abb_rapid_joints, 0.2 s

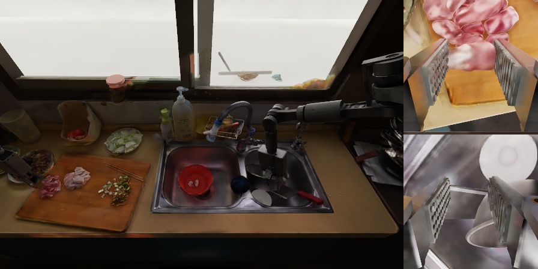R joints -24 76 -1 -56 84 74 -87, 466 -314 222, -16 -27 -95, 62 73 -31, 32. L joints 67 67 -94 -72 -38 96 11, 442 662 257, -1 0 -100, -28 -96 0, 36. Torso joints 207. Base. Camera 61 -3 959, 68 0 -73, 0 -100 1
T_ROB_R: MoveAbsJ [-23.5,75.9,-1.2,-55.5,84.2,74.1,-86.7], vmax, fine, tool0;
T_ROB_R: g_MoveTo 32.3;
T_ROB_L: MoveAbsJ [67.3,67.1,-94.1,-71.7,-38.5,96.3,11.2], vmax, fine, tool0;
T_ROB_L: g_MoveTo 36.1;
Set_torso [207.3];
Set_base [0.0,0.0,0.0];

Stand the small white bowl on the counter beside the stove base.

T_ROB_R: MoveAbsJ [-24.1,75.8,-1.0,-53.8,84.9,75.3,-92.9], vmax, fine, tool0;
T_ROB_R: g_MoveTo 33.9;
T_ROB_L: g_MoveTo 29.8;
